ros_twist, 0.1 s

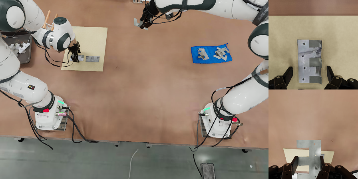R 448 -26 300, 1 44 -90, -100 -5 -4, 51. L 374 420 17, -1 0 -100, 100 2 -1, 76. Camera -285 1 1067, 37 0 -93, 4 -100 2

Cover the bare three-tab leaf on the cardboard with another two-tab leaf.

right_twist: {linear: {x: 0.007, y: 0.080, z: -0.064}, angular: {x: 0.05, y: 0.05, z: -0.05}}
right_gripper: {position: 0.032}
left_twist: {linear: {x: 0.001, y: -0.005, z: 0.105}, angular: {x: 0.00, y: 0.00, z: 0.00}}
left_gripper: {position: 0.076}
